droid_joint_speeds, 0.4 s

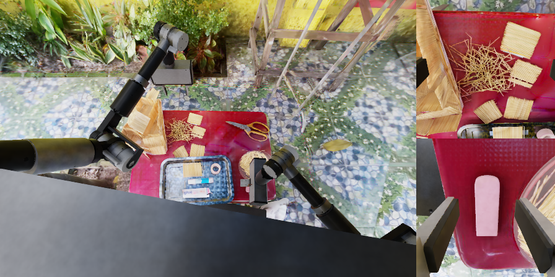R joints 112 -80 -139 -93 23 99 -45, 320 -132 56, 1 0 -100, 100 8 1, 37. L joints -118 -103 113 -78 0 108 -36, 634 237 193, 1 0 -100, 18 -98 0, 82. Torso joints 479. Base. Head 10 66. Camera 145 14 880, 40 7 -91, 17 -98 0

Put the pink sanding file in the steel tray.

[-0.01, 0.00, -0.02, 0.05, 0.00, -0.06, -0.01, 0.55, 0.00, 0.00, 0.00, 0.00, 0.00, 0.00, 0.00, 0.00, 0.000, 0.000, 0.000, 0.000, 0.00, 0.00]
